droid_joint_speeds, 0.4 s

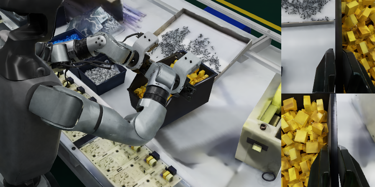R joints -64 -29 21 13 80 53 -52, 419 -116 164, 74 -3 -67, -5 -100 0, 9. L joints -66 21 -33 10 -85 45 66, 401 32 163, 75 -4 -66, -5 -100 1, 9. Camera -210 -664 889, 47 58 -67, 78 -63 0

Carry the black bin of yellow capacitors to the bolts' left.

[-0.40, 0.74, 0.23, 0.57, -0.25, -0.28, -0.17, 1.00, 0.39, 0.75, 0.36, -0.34, -0.15, 0.20, -0.39, 1.00]
